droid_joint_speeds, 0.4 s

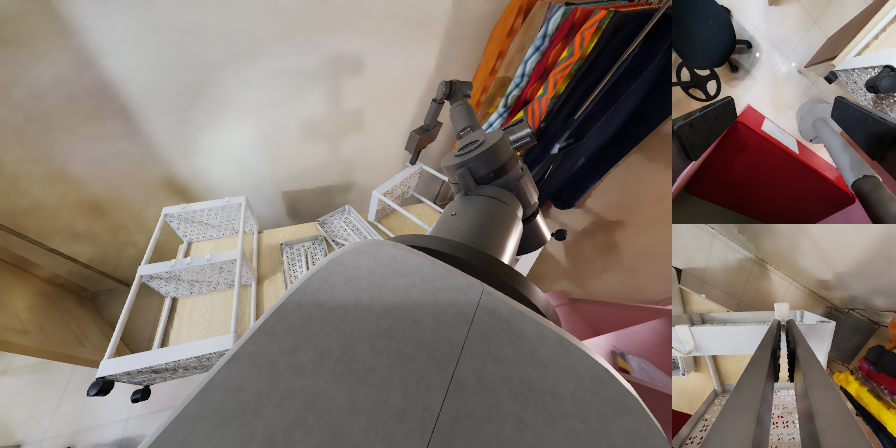R joints 133 -13 -93 -38 54 101 -39, 290 -980 223, 9 -3 -100, -21 -98 1, 4. L joints -126 -85 108 -112 -23 140 -31, 489 420 280, 5 -1 -100, 1 -100 1, 94. Torso joints 400. Base. Head -53 52. Camera 36 -49 843, 39 -51 -77, -80 -60 0

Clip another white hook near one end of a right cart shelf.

[-0.10, 0.02, 0.03, -0.04, 0.07, -0.01, 0.03, 1.00, 0.00, 0.00, 0.00, 0.00, 0.00, 0.00, 0.00, 0.00, 0.000, 0.000, 0.000, 0.000, 0.00, 0.00]
